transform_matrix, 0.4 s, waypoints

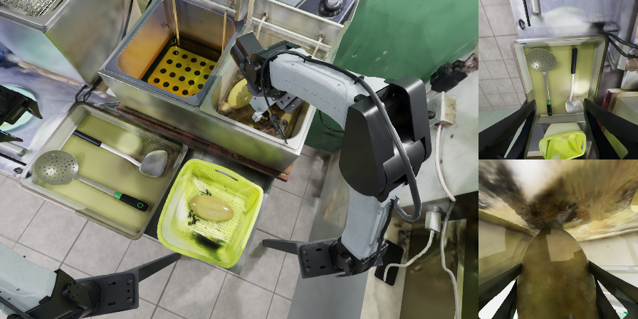R 448 -247 269, 36 -65 -67, 89 46 3, 84. L 413 441 245, 0 3 -100, 84 -55 -1, 68. Camera 88 -12 801, 30 -11 -95, -14 -99 7
right matrix: -0.287 0.887 0.362 0.448 0.605 0.461 -0.649 -0.247 -0.743 0.033 -0.669 0.269; gripper: 0.084
left matrix: 0.547 0.837 0.005 0.413 0.837 -0.547 0.028 0.441 0.026 -0.012 -1.000 0.245; gripper: 0.068

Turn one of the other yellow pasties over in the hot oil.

right matrix: -0.317 0.886 0.338 0.437 0.568 0.463 -0.681 -0.248 -0.759 -0.024 -0.650 0.259; gripper: 0.098
left matrix: 0.547 0.837 0.005 0.413 0.837 -0.547 0.029 0.441 0.027 -0.011 -1.000 0.245; gripper: 0.069
